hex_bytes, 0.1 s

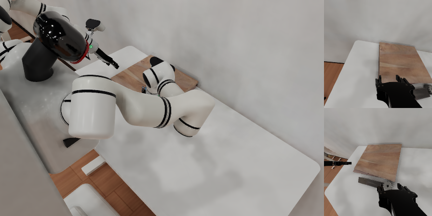R -38 770 804, -7 84 54, 87 32 -37, 59. L -241 773 1058, 45 85 28, 74 -18 -65, 59. Camera 894, 0 71 70, 100 -1 0

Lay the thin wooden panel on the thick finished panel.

done
